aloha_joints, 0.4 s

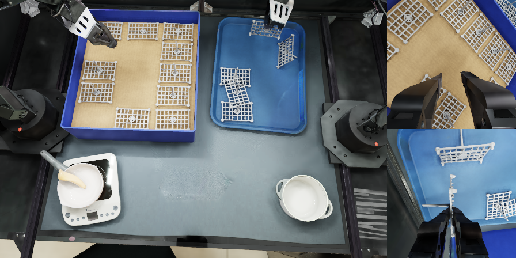R joints -53 8 15 8 59 -44, 302 -200 108, 4 19 -98, -98 17 0, 2. L joints 49 -31 42 -22 55 9, 166 231 190, 5 -51 -86, -71 -63 33, 23. Camera -277 -1 813, 32 1 -95, 4 -100 0
[0.858, -0.539, 0.740, -0.392, 0.960, 0.159, 0.44, -0.929, 0.135, 0.270, 0.139, 1.030, -0.760, 0.04]

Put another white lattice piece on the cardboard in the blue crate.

[0.836, -0.404, 0.558, -0.355, 0.911, -0.267, 0.47, -0.692, 0.038, 0.048, -0.141, 1.180, -0.647, 0.00]
